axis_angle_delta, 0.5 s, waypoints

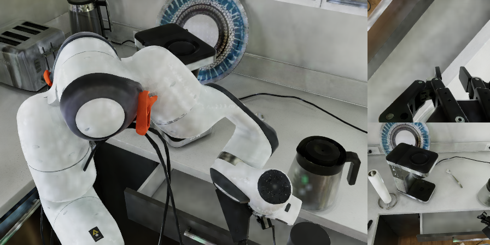R 428 179 44, 7 53 -85, -25 83 49, 34. Camera 193 -501 909, 4 78 -63, 100 -5 0

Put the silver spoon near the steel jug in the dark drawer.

position: 2.6 13.6 2.9; rotation: -0.39 -0.21 0.90 45.0; gripper: 3.4
